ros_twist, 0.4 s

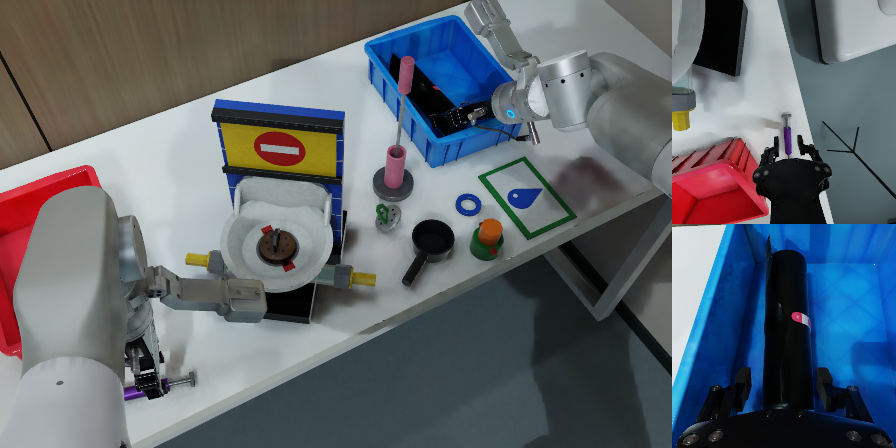R 723 -255 51, 67 9 -73, 5 -100 -7, 53. L 531 294 49, -2 0 -100, -97 24 2, 34. Camera 151 252 830, 50 -26 -83, -46 -89 0

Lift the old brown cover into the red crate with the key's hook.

right_twist: {linear: {x: -0.001, y: -0.002, z: -0.002}, angular: {x: 0.00, y: 0.00, z: 0.00}}
right_gripper: {position: 0.054}
left_twist: {linear: {x: 0.000, y: -0.002, z: -0.066}, angular: {x: 0.00, y: -0.09, z: -0.01}}
left_gripper: {position: 0.034}
